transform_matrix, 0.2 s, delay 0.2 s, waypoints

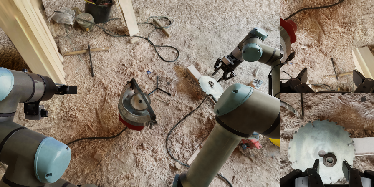R 685 -387 89, -19 31 -93, 86 50 -1, 48. L 371 337 419, 47 1 -88, 0 100 1, 88. Camera 77 37 976, 47 3 -88, 6 -100 0
right matrix: -0.465 0.865 -0.190 0.685 0.806 0.502 0.314 -0.387 0.367 -0.008 -0.930 0.089; gripper: 0.048
left matrix: -0.880 0.003 0.474 0.371 0.008 1.000 0.007 0.337 -0.474 0.010 -0.880 0.419; gripper: 0.088

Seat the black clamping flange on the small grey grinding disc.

right matrix: -0.463 0.865 -0.191 0.676 0.806 0.501 0.315 -0.373 0.368 -0.008 -0.930 0.043
